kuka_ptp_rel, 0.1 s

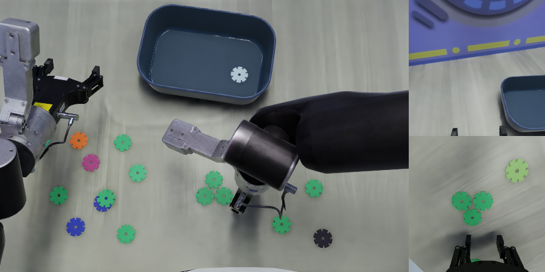R joints 99 23 -127 -110 127 48 -33, 287 -66 34, 0 0 -100, 87 -50 0, 42. L joints 3 25 5 -126 -39 60 18, 462 216 156, 81 -14 -57, -17 -98 -1, 69. Camera 149 2 858, 28 0 -96, -1 -100 -1

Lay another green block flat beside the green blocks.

R: PTP_REL {A1 0.51, A2 2.69, A3 -0.83, A4 -1.06, A5 -2.85, A6 0.69, A7 1.79}
R: GRIP(42.7)
